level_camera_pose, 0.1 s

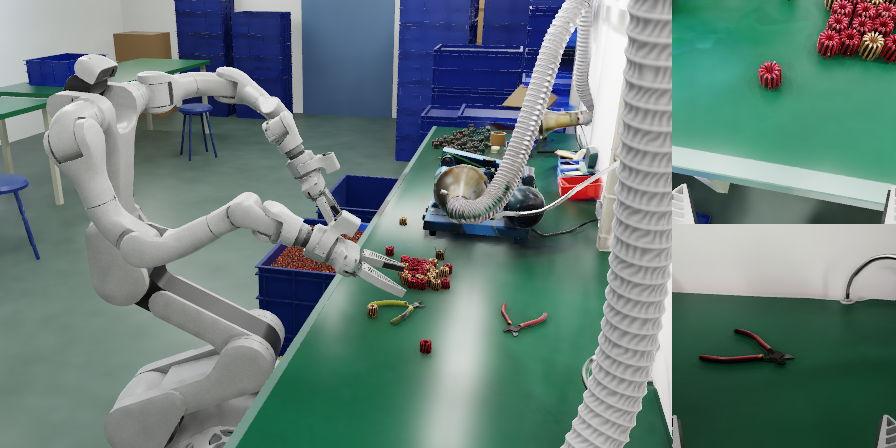R 153 671 1454, 91 42 -6, -8 2 -100, 119. L 7 695 1916, 50 86 -5, -10 0 -100, 119. Base. Camera 805, 0 34 94, 100 0 0
R538668614591542494492502400119 L502674729550586495490500400119 B500500500

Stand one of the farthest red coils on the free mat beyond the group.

B508495500
